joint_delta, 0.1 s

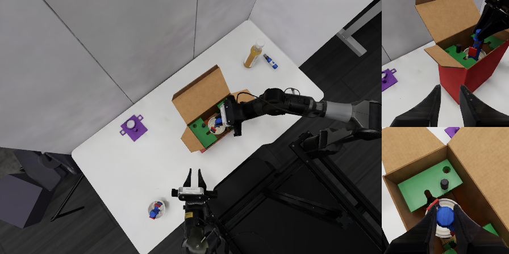R joints 39 99 -87 15 48 -28, 339 9 249, 31 53 -79, 86 -52 -1, 20. L joints 6 49 -36 -59 48 76, 248 201 279, 66 -56 -50, -65 -76 -1, 23. Camera 280 197 948, 15 -13 -98, -62 -78 1

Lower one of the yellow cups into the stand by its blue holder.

R501502539511449483480 L500500500500500500499
